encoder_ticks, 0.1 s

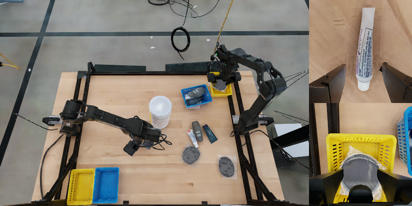R joints -72 101 65 -60 -1 16, 262 -371 50, -10 -1 -99, -3 100 -1, 66. L joints -9 116 80 -54 0 27, -64 97 27, -1 0 -100, -81 58 1, 41. Camera -280 15 1011, 41 0 -91, -1 -100 0
1230,3195,2788,1367,2034,2234,66,1947,3368,2961,1435,2047,2352,41

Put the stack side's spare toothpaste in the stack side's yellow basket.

1230,3208,2771,1397,2035,2232,25,1946,3381,2944,1463,2046,2352,0
